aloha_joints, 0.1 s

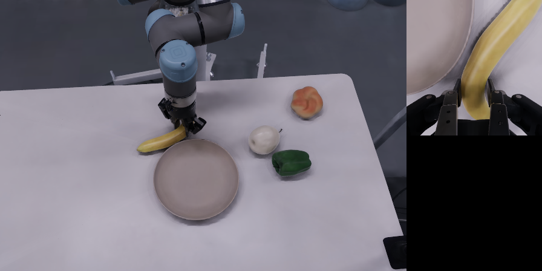R joints 123 -104 -129 -37 89 52, 439 119 24, 0 0 -100, -33 -94 0, 35. Camera 886 277 870, -46 -10 -88, -23 97 1
[2.143, -1.809, -2.252, -0.654, 1.558, 0.904, 0.40]

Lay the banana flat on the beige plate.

[2.143, -1.810, -2.252, -0.652, 1.558, 0.904, 0.00]
